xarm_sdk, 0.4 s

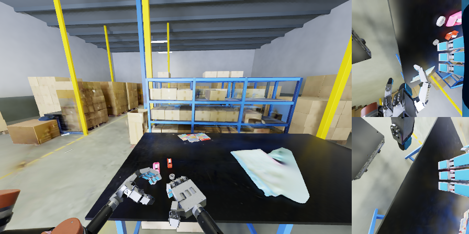R 513 5 116, 6 1 -100, -99 9 -6, 100, tips -101 -46 146, -136 -163 144, -110 -184 140, -80 -199 138. L 554 125 174, -6 -74 -67, 98 8 -18, 104, tips -104 46 144, -133 169 142, -105 186 141, -73 197 139. Base. Head 0 15. Camera 110 0 685, 96 1 -26, 1 -100 0
right.set_servo_cartesian([513.5, 5.1, 115.7, -176.7, 1.1, -95.0])
right.set_gripper_position(598)
right.move_thumb(-100.9, -45.9, 146.0)
right.move_index(-135.9, -163.5, 143.6)
right.move_middle(-109.8, -183.6, 140.5)
right.move_ring(-80.4, -198.7, 138.3)
left.set_servo_cartesian([553.6, 125.3, 174.3, -165.2, 46.3, 105.8])
left.set_gripper_position(610)
left.move_thumb(-103.9, 46.1, 144.3)
left.move_index(-133.3, 168.8, 142.4)
left.move_middle(-105.3, 186.4, 140.9)
left.move_ring(-73.3, 196.8, 139.1)
base.move(0.0, 0.0, 0.0)
head.move(0.0, 15.2)

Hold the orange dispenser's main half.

right.set_servo_cartesian([513.5, 5.3, 115.6, -176.7, 1.1, -95.0])
right.set_gripper_position(612)
right.move_thumb(-100.9, -45.3, 146.2)
right.move_index(-135.8, -163.3, 143.6)
right.move_middle(-109.9, -183.6, 140.5)
right.move_ring(-80.2, -198.4, 138.4)
left.set_servo_cartesian([553.6, 125.3, 174.4, -165.3, 46.3, 105.7])
left.set_gripper_position(625)
left.move_thumb(-103.9, 46.2, 144.3)
left.move_index(-133.2, 168.7, 142.4)
left.move_middle(-105.2, 186.2, 140.9)
left.move_ring(-73.2, 196.6, 139.2)
base.move(20.1, 2.8, -0.2)
